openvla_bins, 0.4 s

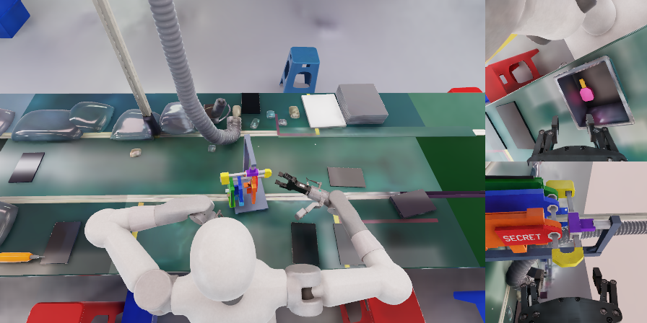R 164 77 1124, -91 -38 16, 6 -50 -86, 70. L -52 356 1089, 36 70 62, -81 -9 58, 39. Camera 1244, 2 -55 -84

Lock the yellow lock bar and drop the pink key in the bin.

128 128 128 128 128 128 255 128 128 128 128 128 128 144
